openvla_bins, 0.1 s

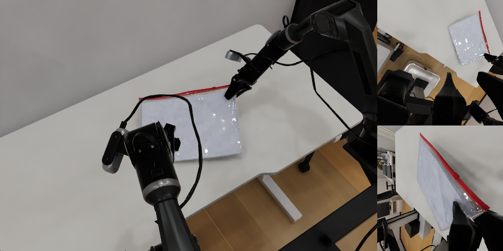R 140 -102 1251, -61 68 41, 52 -4 85, 23. L -54 83 815, 7 24 97, 32 -93 21, 53. Camera 1064, 0 -58 -81

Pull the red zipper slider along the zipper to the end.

129 125 119 135 124 123 0 130 124 130 126 130 122 133
